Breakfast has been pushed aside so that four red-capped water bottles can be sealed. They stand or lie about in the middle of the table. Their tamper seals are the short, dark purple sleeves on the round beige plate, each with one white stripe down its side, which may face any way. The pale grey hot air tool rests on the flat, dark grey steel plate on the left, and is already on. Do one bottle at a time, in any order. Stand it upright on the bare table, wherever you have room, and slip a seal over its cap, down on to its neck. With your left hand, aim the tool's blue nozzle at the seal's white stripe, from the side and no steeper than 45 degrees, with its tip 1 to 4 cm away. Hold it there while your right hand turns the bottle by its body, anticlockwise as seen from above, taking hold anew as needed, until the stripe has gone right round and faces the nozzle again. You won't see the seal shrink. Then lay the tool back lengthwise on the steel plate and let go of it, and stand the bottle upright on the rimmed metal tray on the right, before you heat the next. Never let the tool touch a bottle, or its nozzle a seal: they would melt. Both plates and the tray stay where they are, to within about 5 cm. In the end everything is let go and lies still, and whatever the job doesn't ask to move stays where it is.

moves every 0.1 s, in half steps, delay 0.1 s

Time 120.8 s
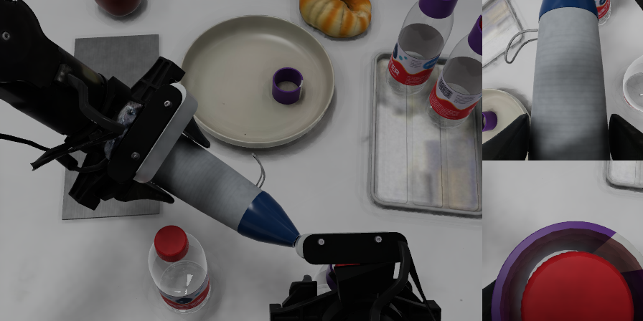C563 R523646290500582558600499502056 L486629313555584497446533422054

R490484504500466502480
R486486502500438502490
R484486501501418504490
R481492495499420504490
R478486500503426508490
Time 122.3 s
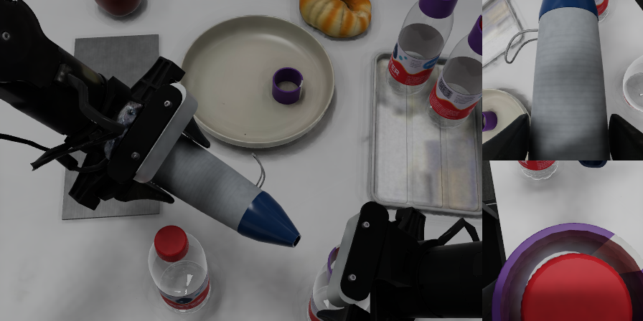C563 R522646288447583515528501596055 L486629313555584497446533422054

R489490498501438506490
R492492499501452504490
R494492501501472504490
R496492501501486504490
R496492503501496504530
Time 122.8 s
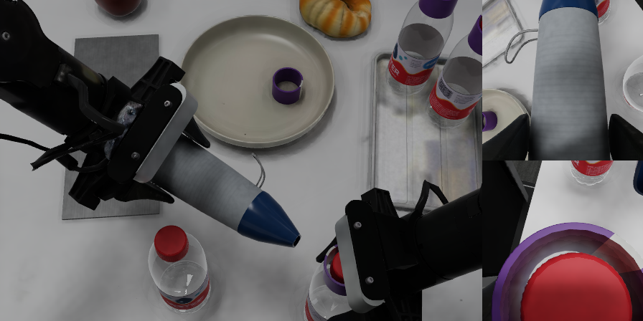C563 R521646287444582493490502600055 L486629313555584497446533422054

R494494503501498504531
R495494505501500504522
R495494507
R495494507
R495494509
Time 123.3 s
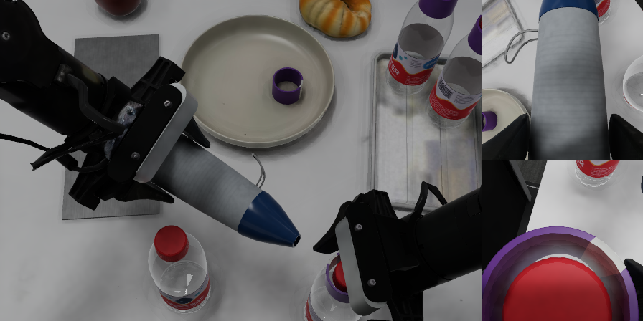C563 R520646287443582491489503599084 L486629313555584497446533422054

R495494507
R495494507
R495494507
R495494507
R495494509
R497494507
R497494507
R497494507
R497494507
R497494507
R497496507
R497496505
R498498502
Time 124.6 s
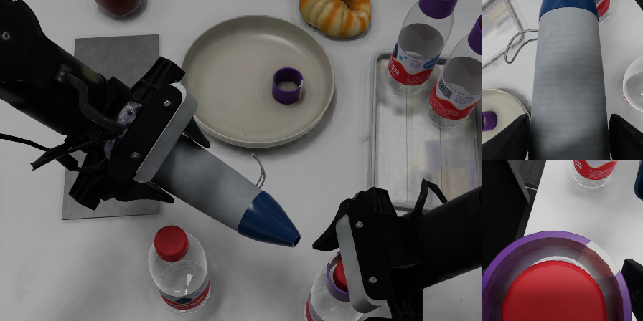C563 R520645287443581492489502599084 L486629313555584497446533422054

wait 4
R502500502502510500500
R504500499502520500500
R508502497500530498500
R510504496500536498500
R510504496500534498500
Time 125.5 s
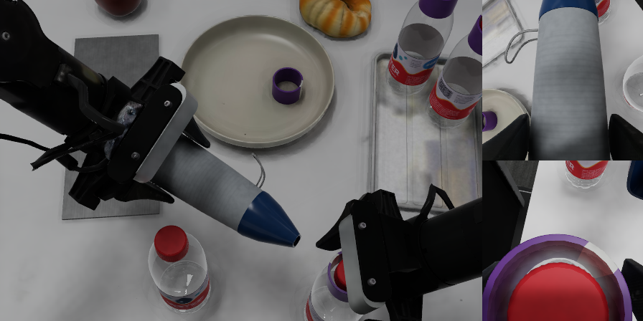C563 R520645287442581498498502600084 L486629313555584497446533422054

R508504497502528500500
R506502497502518500460
R504502499502510498460
R502502500500506498466
R502502498500504498480
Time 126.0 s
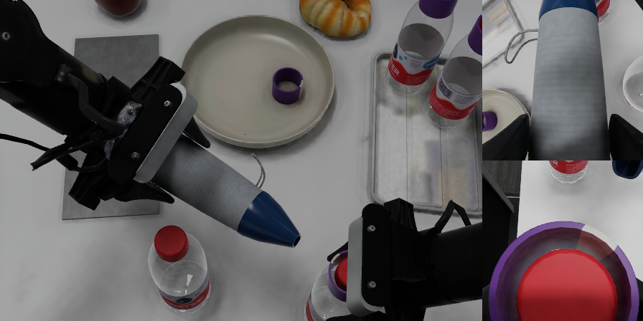C563 R521645287442581506512502599056 L486629313555584497446533422054

R502500498502492498480
R502498498502482498480
R501498496502472498490
R501498496500466498490
R503498495500468500490
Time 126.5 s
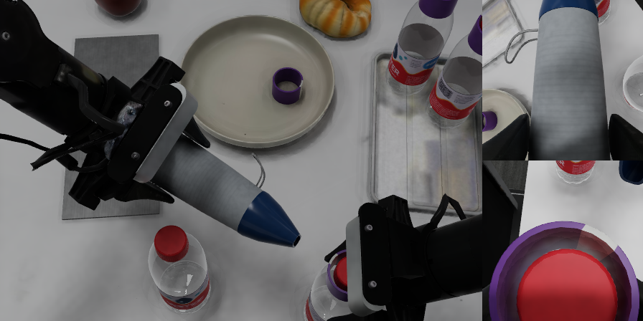C563 R521645287442581501503501600056 L486629313555584497446533422054

R503498493500472500490
R501498494500482500490
R501498494500490498490
R501500496500496498530
R501504496500496498530
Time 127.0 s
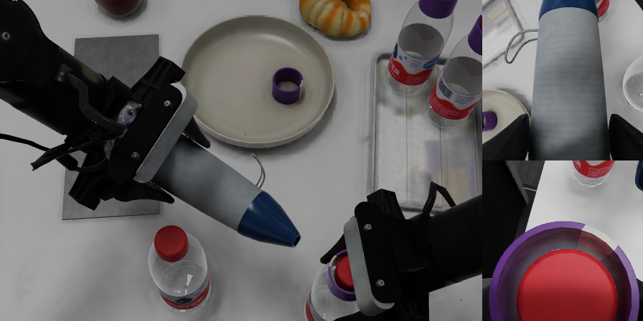C563 R521645287442581493490501600059 L486629313555584497446533422054

R501504496500498498522
R502504498
R502504498
R502504498
R502504498
R502504498
R502502498
R504502497
hold
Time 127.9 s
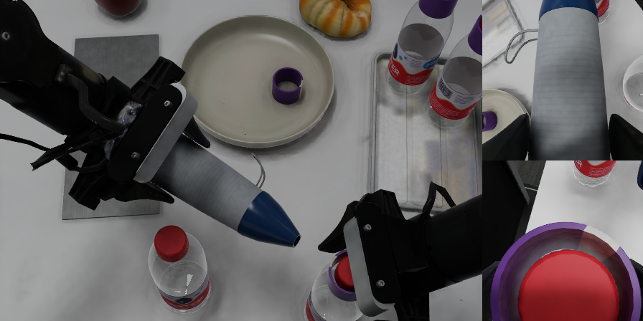C563 R521645287442581493490502599084 L486629313555584497446533422054

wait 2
R500502500500516500500 L507502495
R500502502500534500500 L517504489
R501500506500564500500 L522506486
R499498508500584502500 L522508486
R502498512500600502500 L513510492
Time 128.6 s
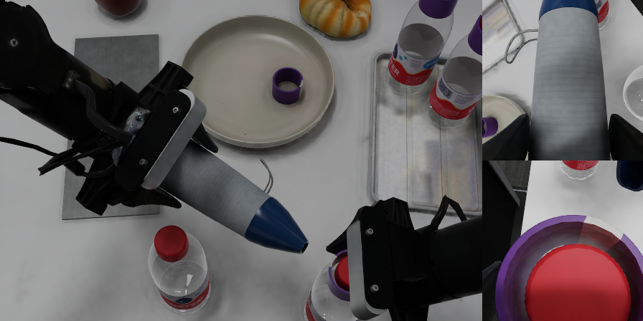C563 R522645286443582504510501600084 L489629312555583497446533423054

R504498514502610502500 L506510497
R510502513500598498500 L502512500
R508496515504582501500 L500512500
R512498510504564501500 L500510500
R508496511505554503500 L500512498
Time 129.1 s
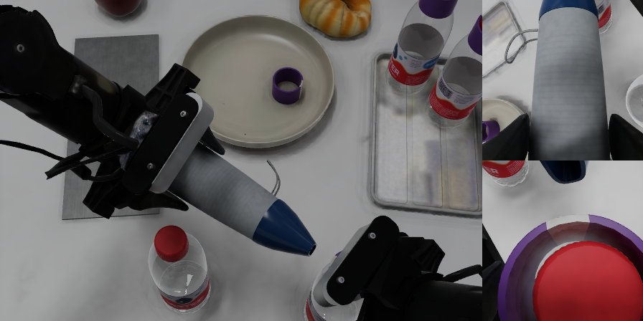C563 R522646287459584535566502575084 L490628311556583498446534423054

R502492512507544505500 L500512498
R501492508505544503500 L500512498
R500490510507546505500 L500510498
R503492508505558503500 L500510498
R504492510505552503500 L500510500
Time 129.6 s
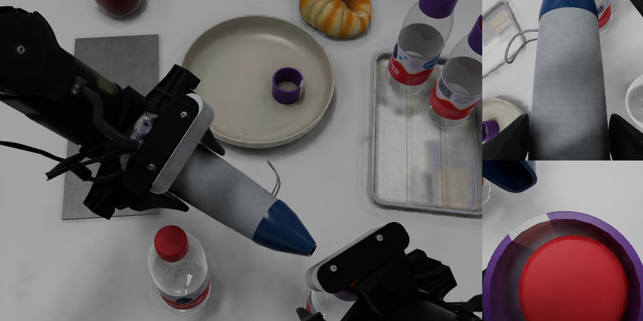C563 R524646288474584548587499549084 L490629311556583498446534423054

R504492510505558503500 L500510500
R504494510505562503500 L500510500
R503494508505558503500 L500510500
R505494507504548501500 L500510500
R503494504504528499460 L500510500
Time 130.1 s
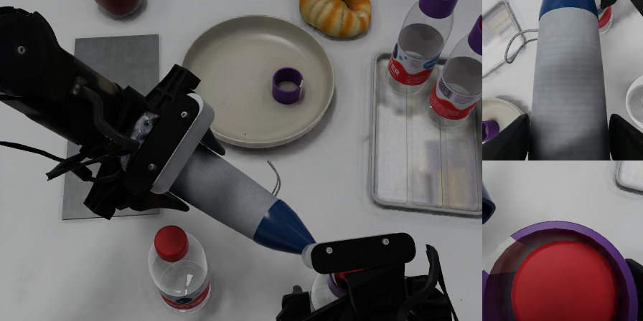C563 R524645288494582557599500510084 L490629311556583498446534423054

R501494504502512500460 L500508500
R498496502502504500466 L498506500
R500498502502500500480 L498504498
R498494502502484500481
R496488503502466500481
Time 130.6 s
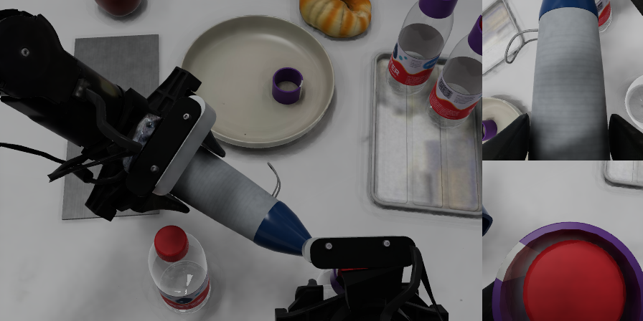C563 R524645288499582557600500503055 L490630311555583498446533422054

R494490501502438500490
R492490501502420502490
R489494496498422502490
R484490499503428506490
R485496494501442506490
